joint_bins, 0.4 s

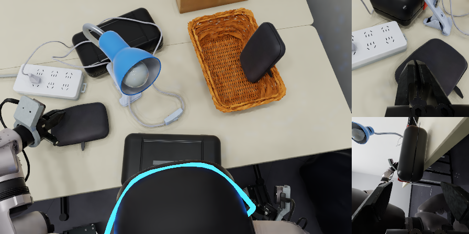R joints 48 -28 -8 -10 70 30 63, 81 -138 28, 69 72 -8, 12 -23 -97, 81. L joints -29 55 2 25 -19 23 -62, 338 276 57, 64 -50 -58, -60 -80 2, 4. Camera 72 10 689, 33 -4 -94, -12 -99 0

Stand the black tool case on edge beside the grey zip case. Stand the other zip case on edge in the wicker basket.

103 130 144 122 151 160 97 255 128 128 128 128 128 128 128 10
